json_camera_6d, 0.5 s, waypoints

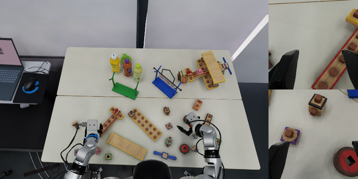R 273 178 991, -52 -19 83, 72 -62 30, 81. L -210 188 952, -8 -43 90, 99 2 10, 53. Camera 1048, -2 -44 -90
{"right": {"position": [0.273, 0.178, 0.991], "rotation": [-0.461, -0.759, -0.460, 0.723, -0.622, 0.302], "gripper": 0.081}, "left": {"position": [-0.210, 0.188, 0.952], "rotation": [0.062, -0.903, -0.426, 0.995, 0.021, 0.100], "gripper": 0.053}}

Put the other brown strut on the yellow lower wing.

{"right": {"position": [0.273, 0.178, 0.991], "rotation": [-0.461, -0.758, -0.461, 0.722, -0.623, 0.302], "gripper": 0.081}, "left": {"position": [-0.326, 0.219, 1.000], "rotation": [-0.198, -0.681, -0.705, 0.829, -0.500, 0.249], "gripper": 0.054}}
